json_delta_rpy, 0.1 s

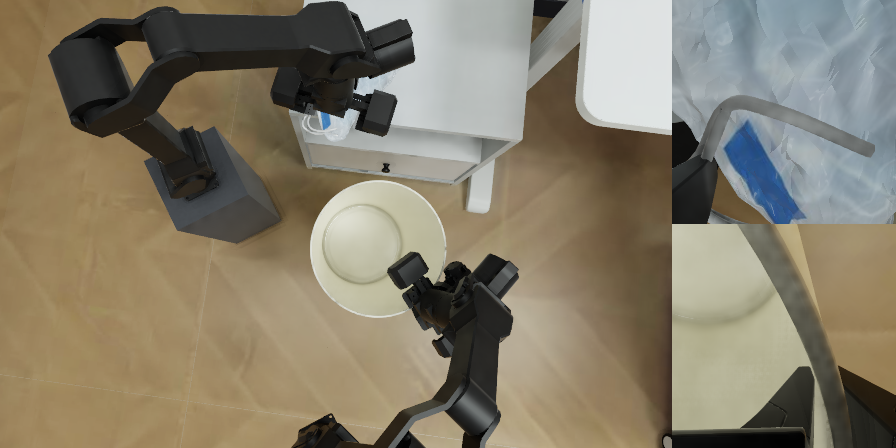R 247 -123 -71, -21 18 -96, 10 -97 -20, 4. L 262 222 43, -2 0 -100, 71 -70 -1, 63. Camera 155 -6 749, 4 9 -100, 89 -46 -1

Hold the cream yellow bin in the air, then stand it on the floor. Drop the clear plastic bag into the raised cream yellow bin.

{"right": {"position": {"x": -0.4, "y": 0.4, "z": 0.0}, "rotation": {"roll": 0.1, "pitch": -0.1, "yaw": 0.3}, "grip": 0.00}, "left": {"grip": 0.25}}
